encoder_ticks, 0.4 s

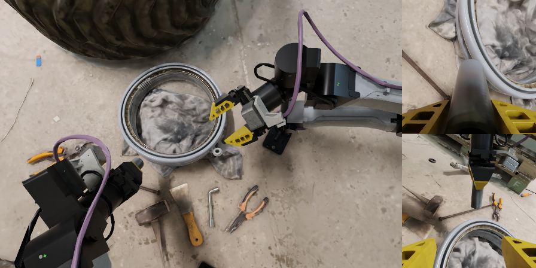R joints 20 30 33 -21 -41 -35, 171 -123 261, 46 86 -22, 85 -35 40, 58. L joints -29 98 93 -66 17 -10, 314 74 198, 15 -41 -90, -39 -86 33, 33. Camera 158 -4 723, 10 -18 -98, -87 -50 0
2273,2384,2425,1813,1583,1648,58,1719,3162,3110,1302,2238,1932,33

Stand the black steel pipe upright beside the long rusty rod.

2265,2383,2426,1767,1581,1646,59,1907,3213,3111,1243,2125,2113,0
